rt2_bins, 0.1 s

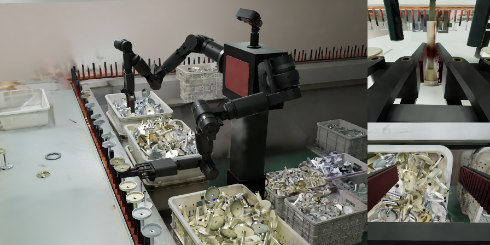R 435 -446 224, -2 -1 -100, -1 -100 1, 86. L 625 213 179, 100 0 1, 0 100 0, 12. Camera 904 1671 935, -33 -88 -34, -94 35 0

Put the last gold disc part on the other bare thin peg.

0 128 128 128 128 128 128 0 128 128 125 128 128 128 231
